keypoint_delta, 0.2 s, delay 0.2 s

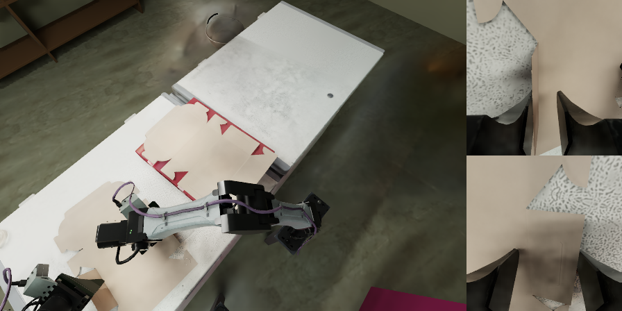R -246 759 80, -27 93 24, 72 3 69, 68. L -395 735 -67, 1 83 55, 64 -43 64, 25. Camera 777, 0 91 42, 100 0 0

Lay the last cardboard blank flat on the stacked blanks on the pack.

R514474511496487500452503458 L495502499477510487508488519
